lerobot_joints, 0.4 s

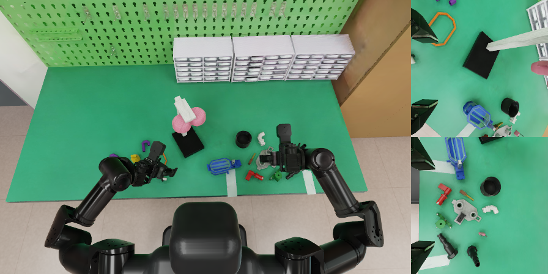R joints -28 -59 22 -110 -140 63 -82, 432 -299 237, 37 1 -93, 3 -100 0, 107. L joints -17 51 -24 -121 79 68 21, 433 166 154, 46 -40 -79, -56 -82 10, 91. Camera 28 -7 1248, 45 0 -89, 0 -100 0
{"right_j1.pos": -27.9, "right_j2.pos": -59.4, "right_j3.pos": 22.4, "right_j4.pos": -109.6, "right_j5.pos": -139.6, "right_j6.pos": 63.5, "right_j7.pos": -81.7, "right_grip.pos": 100, "left_j1.pos": -17.4, "left_j2.pos": 51.4, "left_j3.pos": -23.8, "left_j4.pos": -120.6, "left_j5.pos": 79.2, "left_j6.pos": 67.9, "left_j7.pos": 20.5, "left_grip.pos": 85}

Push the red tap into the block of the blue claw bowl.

{"right_j1.pos": -27.9, "right_j2.pos": -59.4, "right_j3.pos": 22.4, "right_j4.pos": -109.6, "right_j5.pos": -139.6, "right_j6.pos": 63.5, "right_j7.pos": -81.7, "right_grip.pos": 100, "left_j1.pos": -20.3, "left_j2.pos": 49.8, "left_j3.pos": -35.7, "left_j4.pos": -118.8, "left_j5.pos": 59.9, "left_j6.pos": 58.5, "left_j7.pos": 1.9, "left_grip.pos": 74}
